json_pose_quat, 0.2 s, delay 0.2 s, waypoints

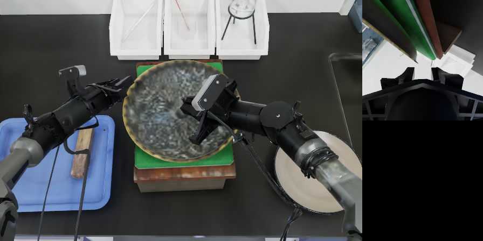R 393 -7 216, 48 73 -50, -85 52 -5, 5. L 476 156 189, 76 -57 -31, 30 74 -60, 31. Camera -1 -1 869, 48 2 -88, 0 -100 -2
{"right": {"position": [0.393, -0.007, 0.216], "rotation": [0.448, -0.434, 0.749, 0.225], "gripper": 0.005}, "left": {"position": [0.476, 0.156, 0.189], "rotation": [0.462, -0.020, 0.810, -0.361], "gripper": 0.031}}

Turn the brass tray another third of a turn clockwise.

{"right": {"position": [0.393, -0.007, 0.215], "rotation": [0.450, -0.433, 0.748, 0.226], "gripper": 0.000}, "left": {"position": [0.454, 0.178, 0.211], "rotation": [0.517, -0.142, 0.780, -0.323], "gripper": 0.032}}
